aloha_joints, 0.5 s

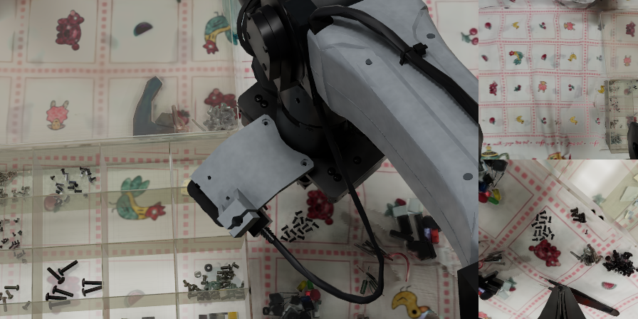R joints 22 100 73 -64 0 -108, 284 -116 74, -2 -1 -100, 77 64 -2, 3. L joints 13 78 97 -84 5 12, 276 278 294, 45 1 -89, 0 -100 -2, 98. Camera 15 -52 825, 34 -1 -94, -4 -100 0
[0.231, 1.354, 1.700, -1.461, 0.090, 0.210, 1.00, 0.381, 1.745, 1.269, -1.118, 0.003, -1.879, 0.03]

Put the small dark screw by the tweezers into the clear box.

[0.231, 1.354, 1.700, -1.461, 0.090, 0.210, 1.00, 0.525, 1.827, 1.445, -1.201, 0.000, -1.553, 0.01]
